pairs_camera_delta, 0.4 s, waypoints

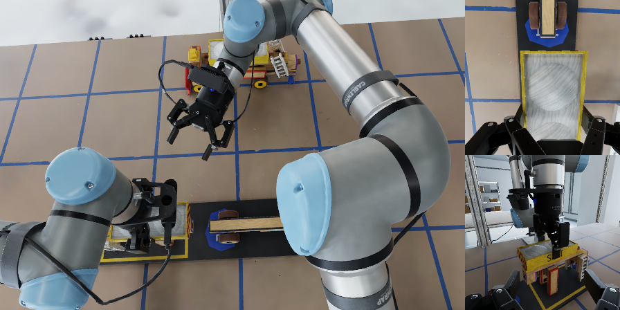R -104 -7 669, -45 88 -13, -88 -41 23, 88. L -180 150 666, 5 40 91, 4 91 -40, 77. Camera 807, -6 -39 -92

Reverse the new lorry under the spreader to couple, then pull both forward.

R: position x=+0 y=+0 z=+0 rotation rx=-0.5 ry=+0.2 rz=-0.1 grip=-1 | L: position x=-1 y=-5 z=-12 rotation rx=+0.5 ry=+0.0 rz=-0.1 grip=+10
